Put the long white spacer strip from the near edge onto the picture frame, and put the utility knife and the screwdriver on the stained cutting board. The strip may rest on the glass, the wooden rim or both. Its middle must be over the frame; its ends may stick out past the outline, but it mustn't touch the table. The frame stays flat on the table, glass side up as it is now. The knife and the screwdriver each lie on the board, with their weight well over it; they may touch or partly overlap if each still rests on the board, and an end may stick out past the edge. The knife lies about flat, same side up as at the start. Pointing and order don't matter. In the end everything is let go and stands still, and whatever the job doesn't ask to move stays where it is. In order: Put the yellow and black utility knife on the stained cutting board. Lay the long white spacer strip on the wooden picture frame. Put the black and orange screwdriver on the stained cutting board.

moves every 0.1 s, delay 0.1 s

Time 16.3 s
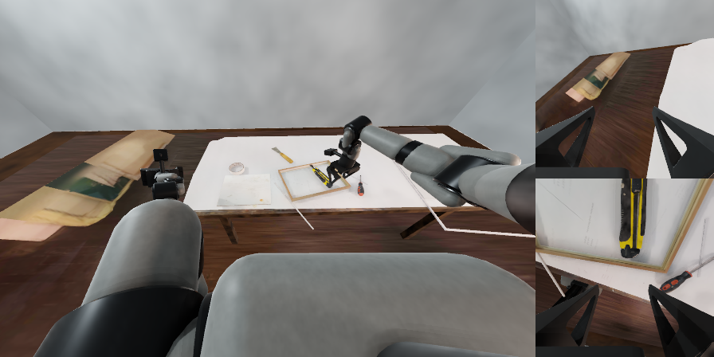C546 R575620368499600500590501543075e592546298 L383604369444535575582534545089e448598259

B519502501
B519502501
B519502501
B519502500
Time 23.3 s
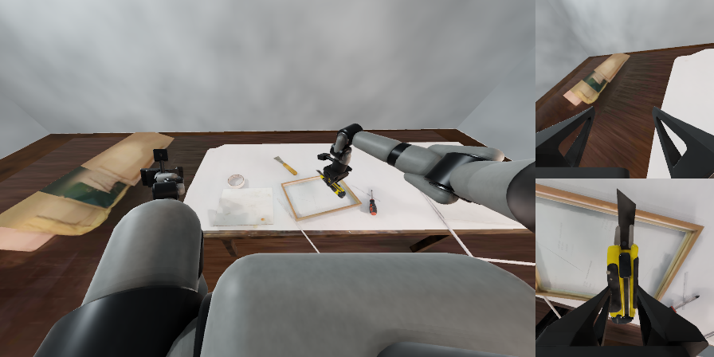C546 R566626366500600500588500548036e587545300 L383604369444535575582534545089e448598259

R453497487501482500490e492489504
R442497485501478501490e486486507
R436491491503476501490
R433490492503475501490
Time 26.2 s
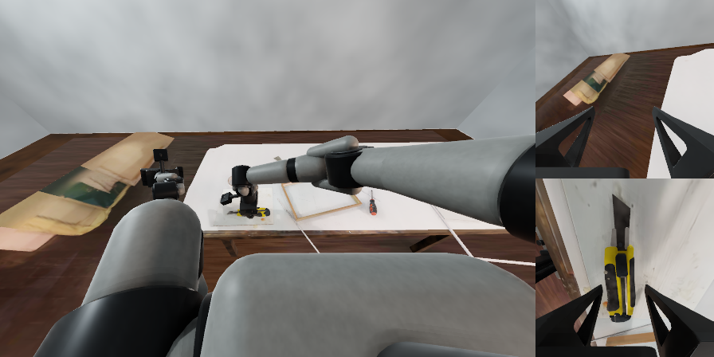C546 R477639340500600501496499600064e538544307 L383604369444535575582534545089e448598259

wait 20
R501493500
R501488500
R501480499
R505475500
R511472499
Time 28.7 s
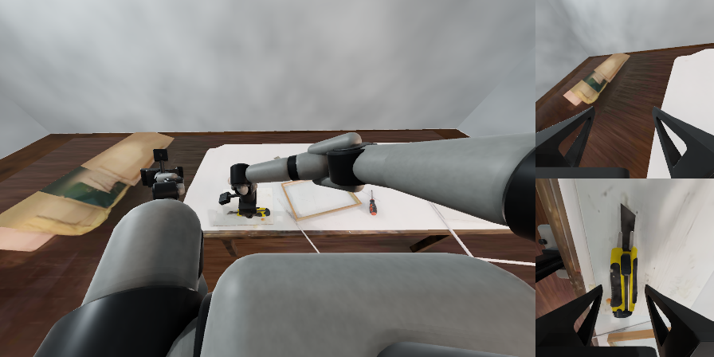C546 R477634339499600500495500600064e540541308 L383604369444535575582534545089e448598259

R516472497
R524479496501494500500
R529485497502486500500
R533493495501477499496
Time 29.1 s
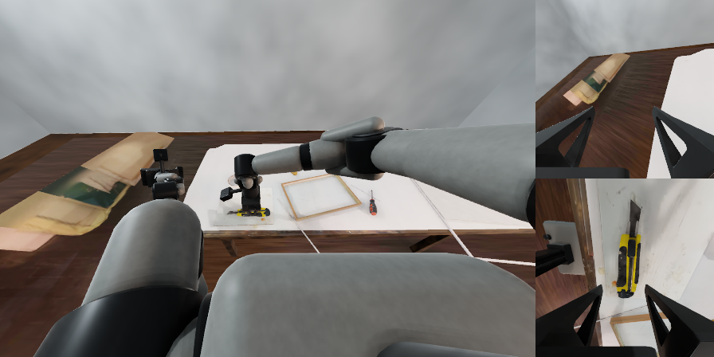C546 R482626336498600500488500599064e547534309 L383604369444535575582534545089e448598259

R533495495501471499500
R532495496502470499494
R530495495502470500500
R530496494501469500495
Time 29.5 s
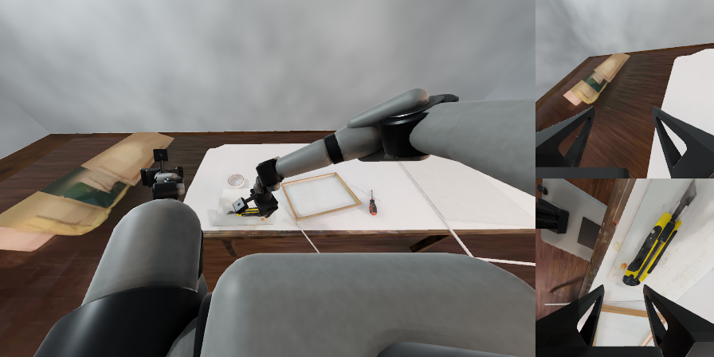C546 R495627332498600500443499582058e558522307 L383604369444535575582534545089e448598259

R530496494501469499500
R530496495501470499495
R529496493501470500500e519484491
R529497493501470500495e518486491
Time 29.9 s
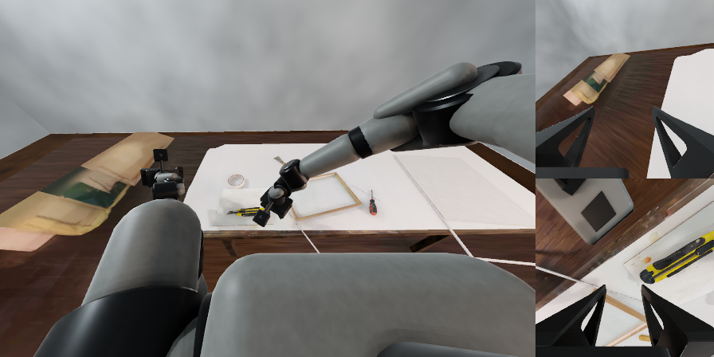C546 R506627328499600501412499547052e565514304 L383604369444535575582534545089e448598259

R530498491500470500500
R528498492500469500494
R526496495501469501500
R526497497502470501495
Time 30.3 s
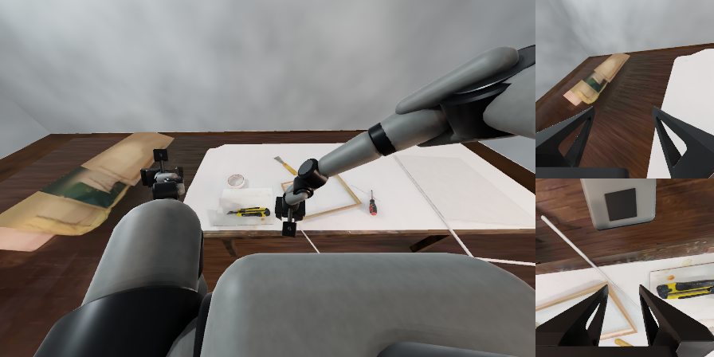C546 R517628323500600499400500507046e569510301 L383604369444535575582534545089e448598259

R527499496501470501500e511494494
R524504495501470501495e512501497
R523508494500471502500
R515513493499482502500
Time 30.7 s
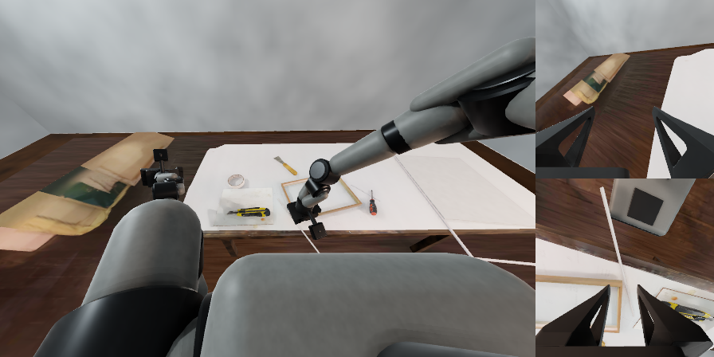C546 R528629322500600502407501462040e572509300 L383604369444535575582534545089e448598259

R510516495499493501500
R500515496e511517503
R497513498e512518502
R498508499
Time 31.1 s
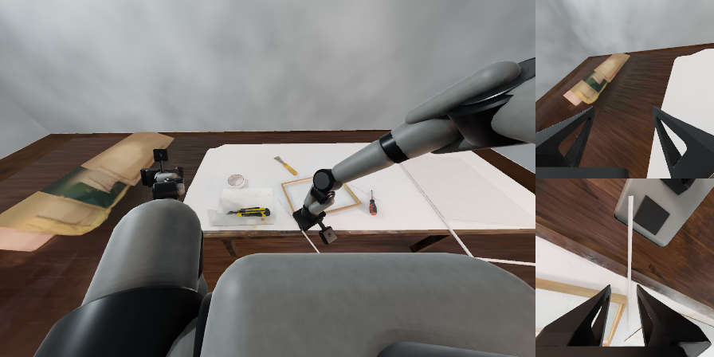C546 R531637320499600501413499451039e573514301 L383604369444535575582534545089e448598259

R501505500
R502501502
R500499502
R499498501e505501499
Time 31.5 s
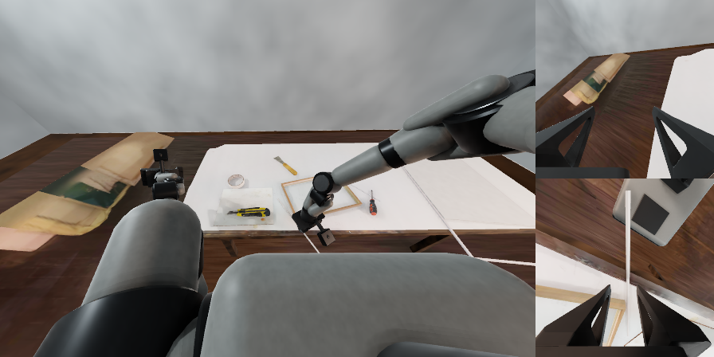C546 R532639320499600500413500451039e575517301 L383604369444535575582534545089e448598259

R499498501e505501499
R500498500
R500497499
R499497500
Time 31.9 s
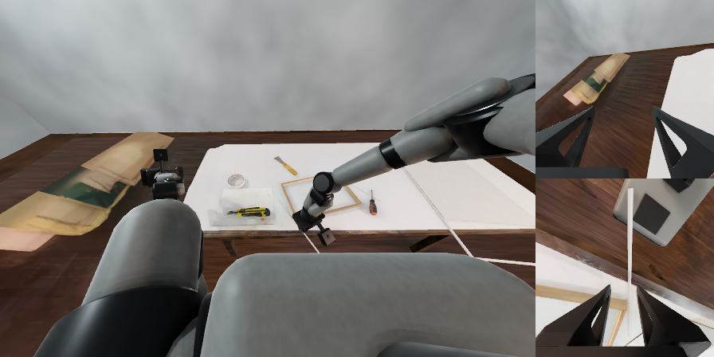C546 R533639320500600501413500452039e576517301 L383604369444535575582534545089e448598259

R498498499
R498498499
R498498500
R499498500
hold
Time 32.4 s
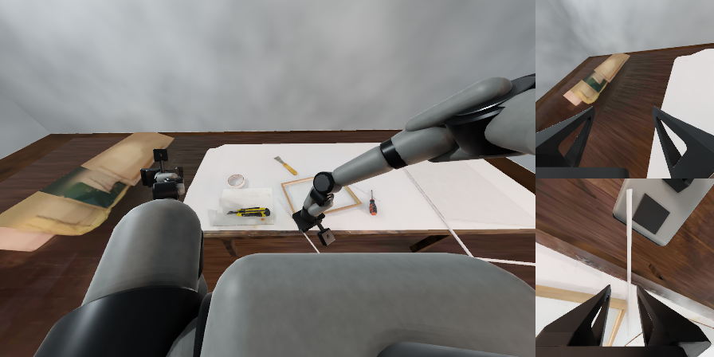C546 R532639320499600501412500452039e576517301 L383604369444535575582534545089e448598259

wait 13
R499501500500499499500
R498504499500498499500
R498505499
R498505500
R499504502
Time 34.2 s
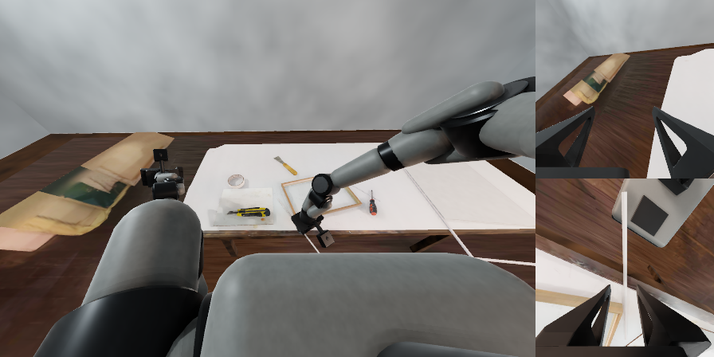C546 R531640319499600500413499450039e576519301 L383604369444535575582534545089e448598259

R499504502e504508501
R500505503e506509500
R502505502
R505505500
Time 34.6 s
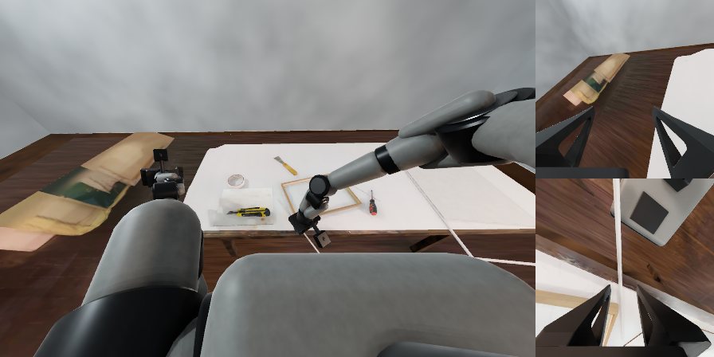C546 R529642319499600500413499450039e576522302 L383604369444535575582534545089e448598259

R505505502
R500500500500500500500
R500500500
R500499500
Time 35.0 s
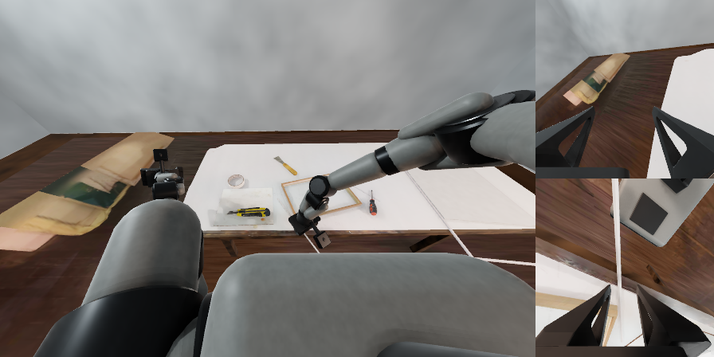C546 R529642319499600500414499450039e576522302 L383604369444535575582534545089e448598259

R501498500
R501498500
R501497500
R501497500
R502498501
R502499501
R505501503501501499489
R508502505501501498489
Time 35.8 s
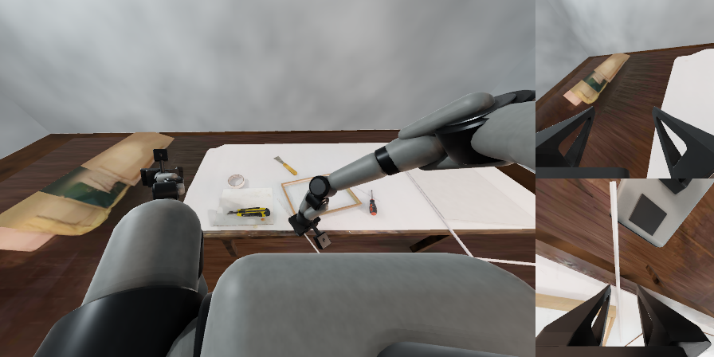C546 R529642318499600500414499450033e577522302 L383604369444535575582534545089e448598259

R506502504501501498467
R504501504501501499472
R502500502500500500487
hold
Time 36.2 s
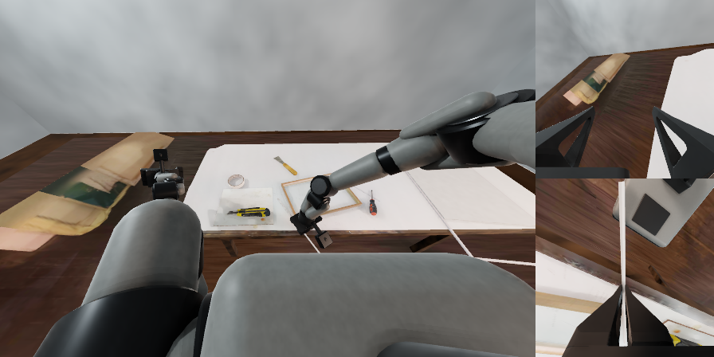C546 R531642319500600500413500450004e577521301 L383604369444535575582534545089e448598259

R501500502
R501500502
R501493502
R501487502
R500475501
R500465501
R501476502
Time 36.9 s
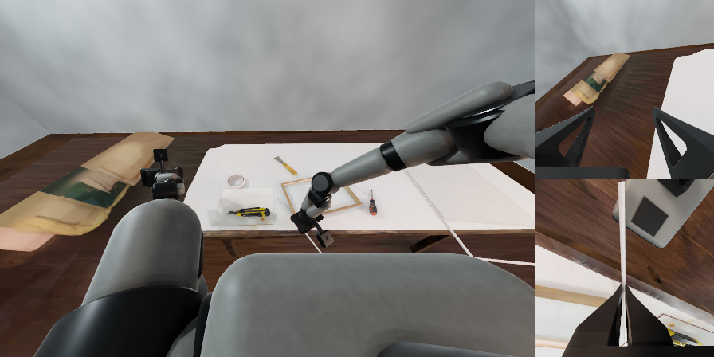C546 R531635318500600499414500450004e578518300 L383604369444535575582534545089e448598259

R501490504e505494497
R501498502
R501499499
hold
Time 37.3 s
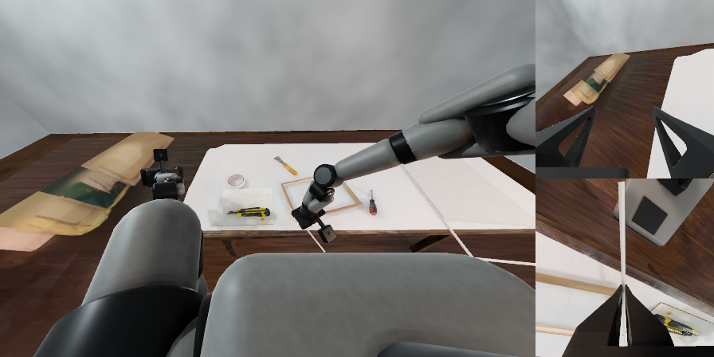C546 R531632320500600501413500450004e579514299 L383604369444535575582534545089e448598259

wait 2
R503498505501506500497
R506498510501511500497
R509499516500519501497
R512500522500524501497
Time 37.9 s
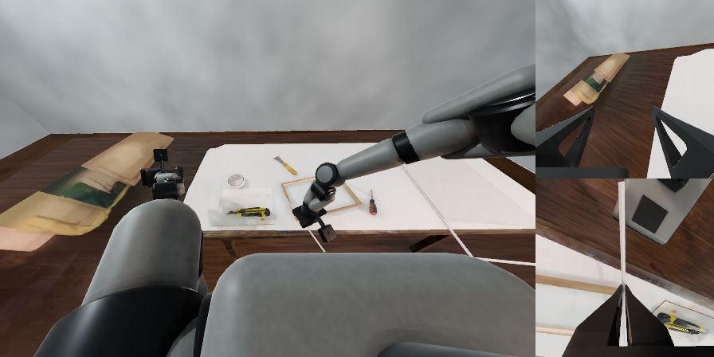C546 R532632321500600500409501458004e580515298 L383604369444535575582534545089e448598259

R516500528501528500497
R518500528500530500497
R517499529500531500497
R518500529501531499497
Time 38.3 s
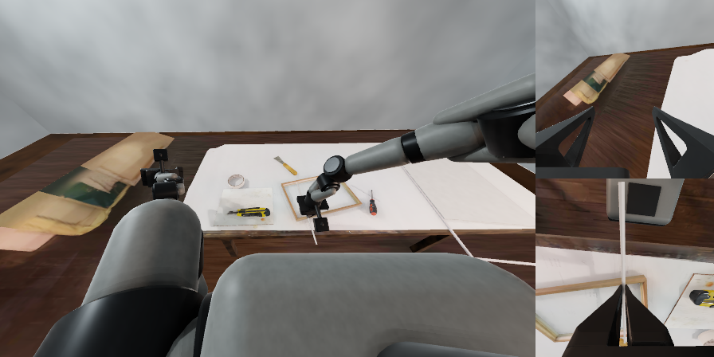C546 R537632331500600500400500495004e584517297 L383604369444535575582534545089e448598259

R518500528501530500497
R519500527500530500497
R520501528500531500497
R519502528500531500497
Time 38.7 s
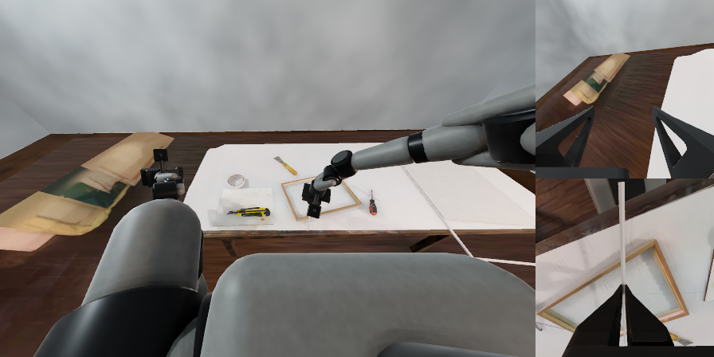C546 R544631344500600501409499542004e587520296 L383604369444535575582534545089e448598259

R519505526500531500497
R519506526500531500497
R517510521499521499497
R514512518499511499497
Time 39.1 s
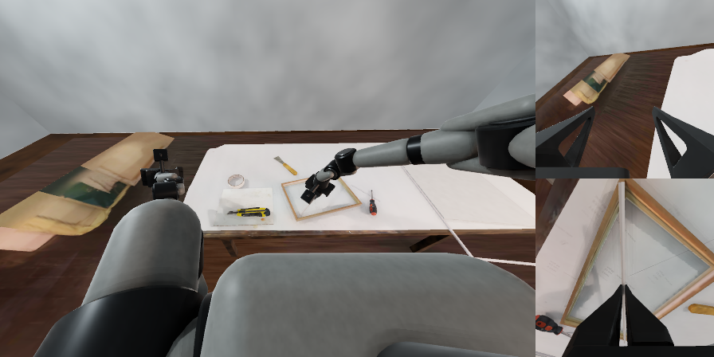C546 R551633355500600501431499573004e588524297 L383604369444535575582534545089e448598259

R507514511499505500497e499516504
R500514505e499515503
R501512501
R504508500
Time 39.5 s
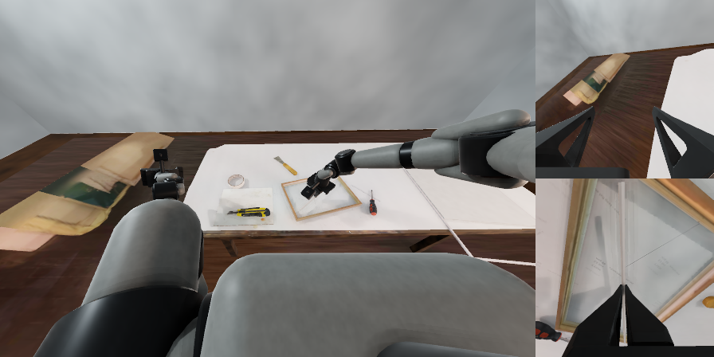C546 R553638358500600501435499576004e587529298 L383604369444535575582534545089e448598259

R501503501500500500527
R499500501501500500527
R500500501501500500519
R500499502
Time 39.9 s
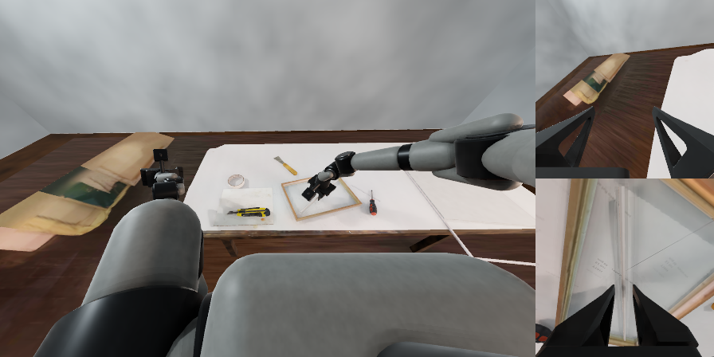C546 R553639358500600500435500576028e587530299 L383604369444535575582534545089e448598259

R500499502
hold
hold
hold
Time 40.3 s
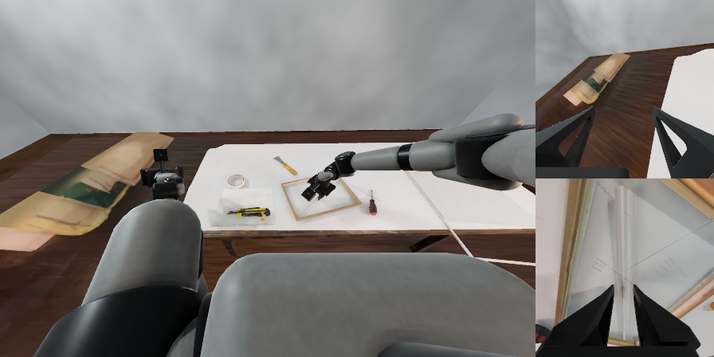C546 R553639358500600501435499576029e587530299 L383604369444535575582534545089e448598259

hold
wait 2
R501486500
R501474500
R514462497500499500500
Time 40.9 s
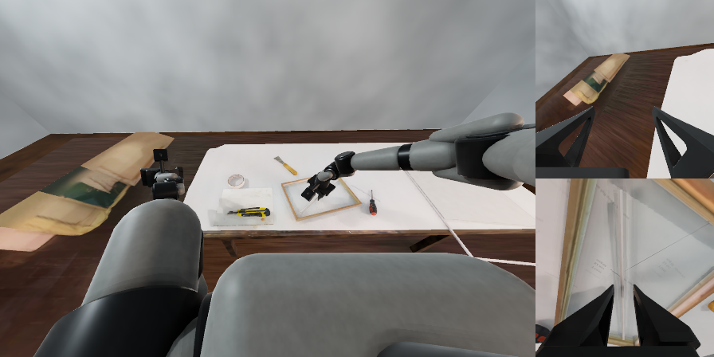C546 R552637358499600501434499575029e588529298 L383604369444535575582534545089e448598259

R531456495500499499500
R553469489499494499507
R565485483498489499507
R573494481499487499510
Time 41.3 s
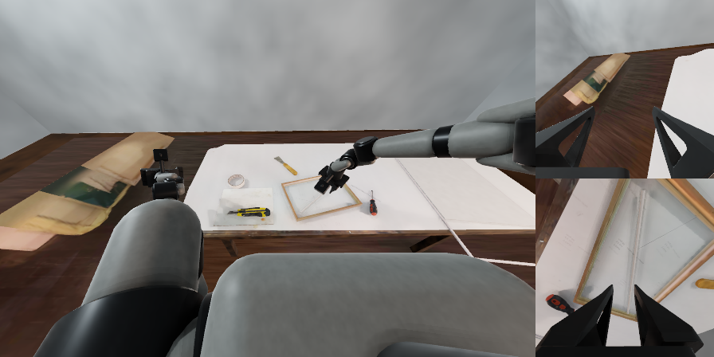C546 R567624355499600501426498567034e595518291 L383604369444535575582534545089e448598259

R574496481499487499507
R571495483500487499509
R568496482499487500506e515502486
R560499482499489500508e513506490
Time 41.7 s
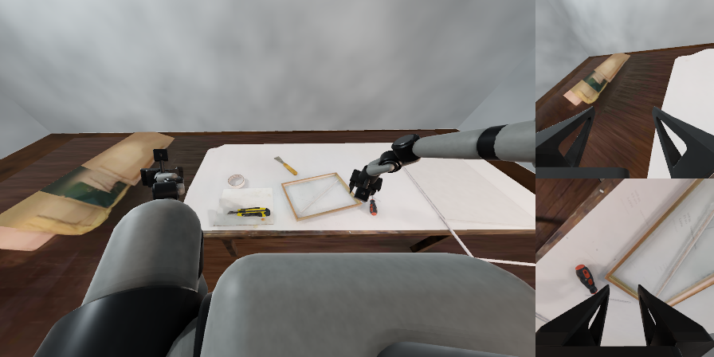C546 R596622348500600501413500550045e600517285 L383604369444535575582534545089e448598259

R555503483499491500505
R538512484498494500500
R526518489
R511517493
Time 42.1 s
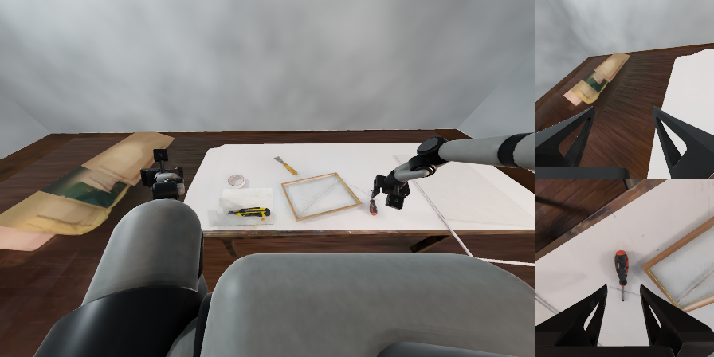C546 R614626344501600502410500543049e603521284 L383604369444535575582534545089e448598259

R502515495
R496507499
R498501501
R501498501
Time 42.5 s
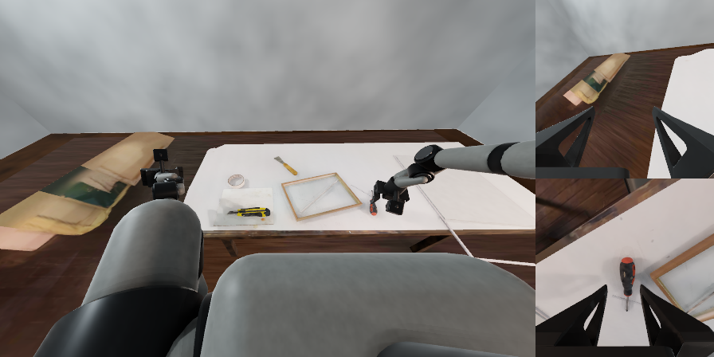C546 R614630343501600500409500542049e603524285 L383604369444535575582534545089e448598259

hold
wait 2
R494506494500498501508
R489513489500497501508
R489521490499497501506
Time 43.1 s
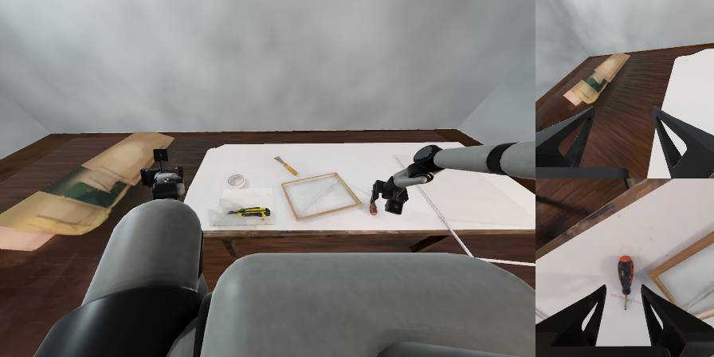C546 R613631343500600501409499541054e603525285 L383604369444535575582534545089e448598259

R497525492
R501519497
R498512500
R498504503501500500460
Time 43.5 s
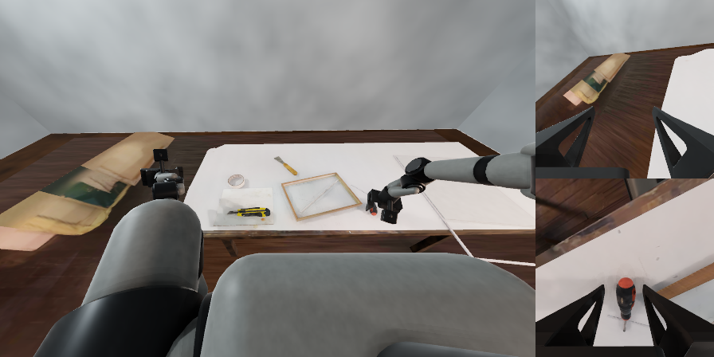C546 R611640339500600499408500540058e603529286 L383604369444535575582534545089e448598259

R500499503501500500460
R500499500500500500460
R500499500500500500473
R500499500500500500473
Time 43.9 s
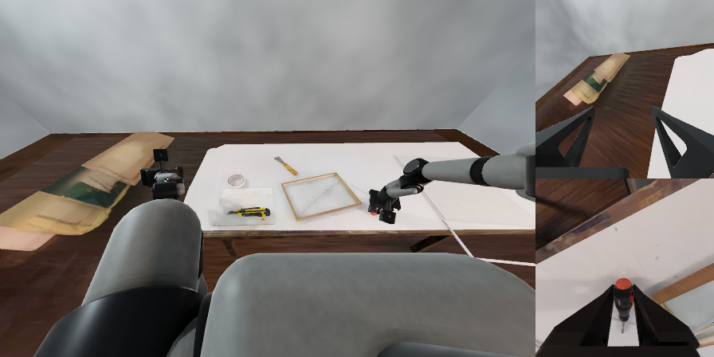C546 R611641340500600500408500540028e602529286 L383604369444535575582534545089e448598259

R500499500500500500473
R500490500
R500482500
R500467501
R503455501
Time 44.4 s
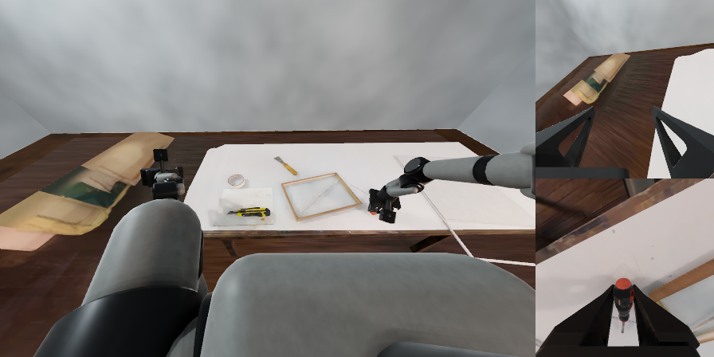C546 R610637339499600500408499539028e603526285 L383604369444535575582534545089e448598259

R504467502
R503486501
R500497497
R499500496
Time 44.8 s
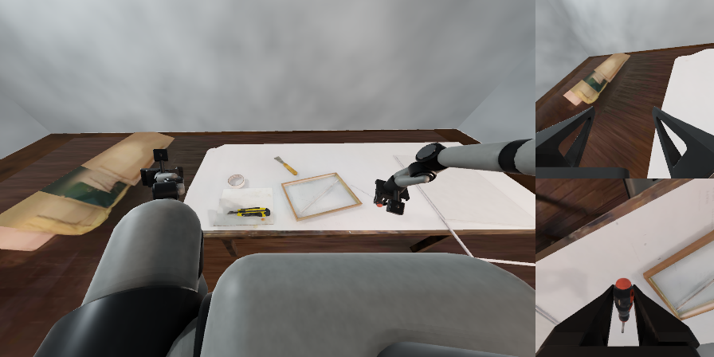C546 R611628342499600502408499539028e604521282 L383604369444535575582534545089e448598259

R499499497
R499499497
R499499498
R499499498
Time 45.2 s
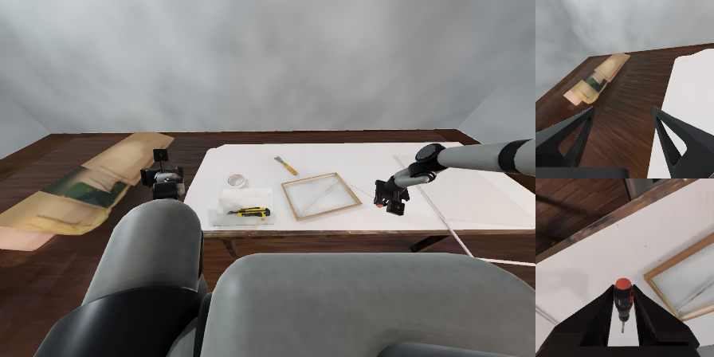C546 R611628341499600501408499539028e604521282 L383604369444535575582534545089e448598259

R500498499
hold
hold
hold
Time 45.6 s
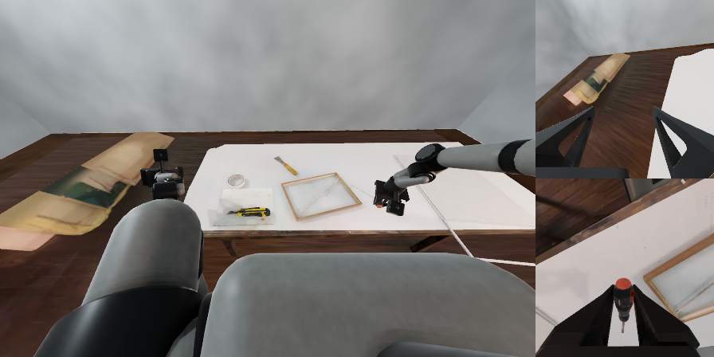C546 R611628341499600501408499539028e604520282 L383604369444535575582534545089e448598259

R489496501500503500490
R477494503500506500490
R461493508501509500490
R454490513502512499490
R444491513501513499490
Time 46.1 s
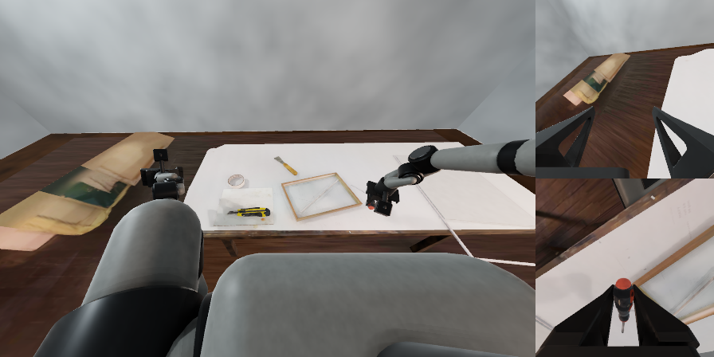C546 R597627341499600499414500551028e604519281 L383604369444535575582534545089e448598259

R440494512501514499490
R435497511501514500490
R432497511501514501490
R434497512501515500490
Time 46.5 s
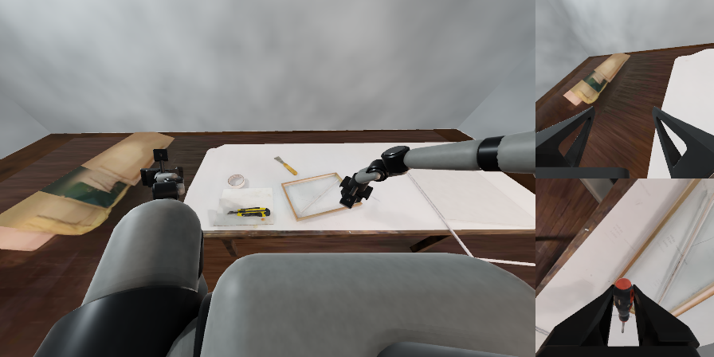C546 R576627344500600499426500567028e602518283 L383604369444535575582534545089e448598259

R434497511501515500490
R432498510501514500490e483516522
R430497510501514500490e480520525
R430500507500514501490
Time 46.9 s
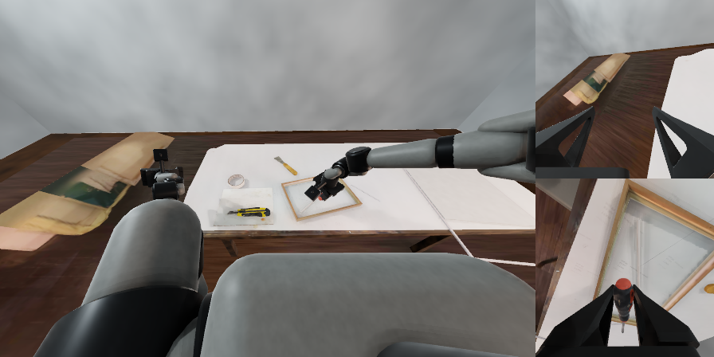C546 R547625350501600502446499584028e593523293 L383604369444535575582534545089e448598259

R431502504499514501490
R430501506499514501490
R430498510500514500490
R431498509501515500490
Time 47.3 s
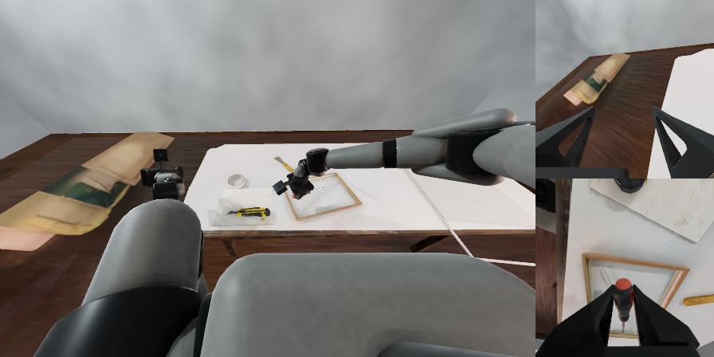C546 R524626351501600500463500593028e582531302 L383604369444535575582534545089e448598259

R430500506500515501490
R429500505500514501490
R430499506500515501490
R428501506500512501490
